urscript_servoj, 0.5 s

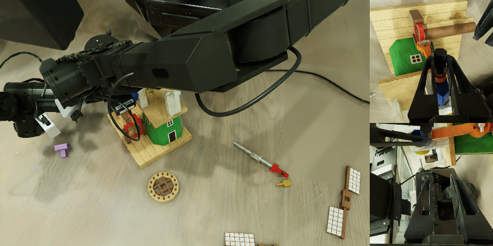R joints 6 112 -67 29 70 -50, 163 -138 167, -32 94 -9, -8 -12 -99, 20. L joints -67 123 -95 15 46 3, 188 -76 181, -20 -17 -96, -64 -73 26, 13. Camera 516 163 642, -56 -14 -82, -25 97 0
servoj([0.0983, 1.9540, -1.1779, 0.4980, 1.2237, -0.8650]) # right
rq_move(206) # right
servoj([-1.1628, 2.1535, -1.6630, 0.2549, 0.8013, 0.0506]) # left
rq_move(223) # left

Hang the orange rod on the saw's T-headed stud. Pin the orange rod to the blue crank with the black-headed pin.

servoj([-1.1599, 2.1383, -1.6200, 0.2394, 0.7984, 0.0534]) # left
rq_move(255) # left
